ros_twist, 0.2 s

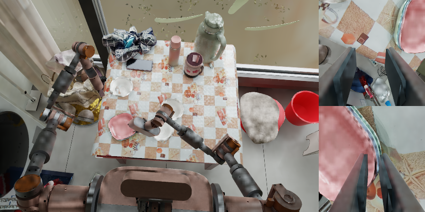R 372 131 50, 11 41 -91, -26 -87 -42, 10. L 543 331 141, -31 -22 -92, -75 -53 38, 28. Camera 6 -1 1299, 38 1 -92, 6 -100 1

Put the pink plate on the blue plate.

right_twist: {linear: {x: 0.002, y: -0.012, z: 0.025}, angular: {x: 0.00, y: 0.00, z: 0.00}}
right_gripper: {position: 0.017}
left_twist: {linear: {x: -0.044, y: -0.148, z: -0.015}, angular: {x: -0.10, y: 0.10, z: 0.23}}
left_gripper: {position: 0.028}
